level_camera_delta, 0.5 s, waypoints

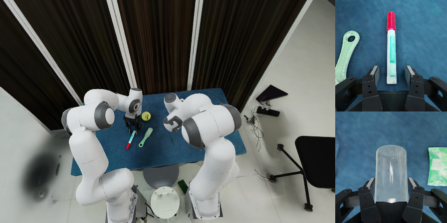R 64 1150 665, 19 97 13, 58 -1 -81, 52. L -266 1209 608, -15 86 -48, -96 -1 29, 44. Camera 1235, -1 84 54, 100 2 0

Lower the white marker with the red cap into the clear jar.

R535489515483560545460 L500500500500500500501
